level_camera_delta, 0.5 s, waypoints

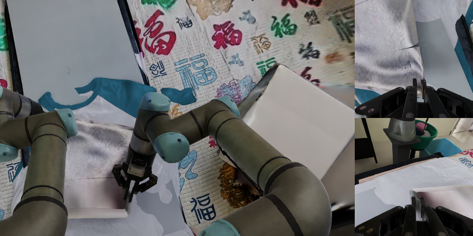R -139 1188 262, -29 75 -60, -96 -17 24, 10. L -386 1204 493, 26 95 16, -95 23 20, 11. Camera 1300, 0 92 39, 100 0 0

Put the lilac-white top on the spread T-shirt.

R498506498500501500490 L496506500500500500489
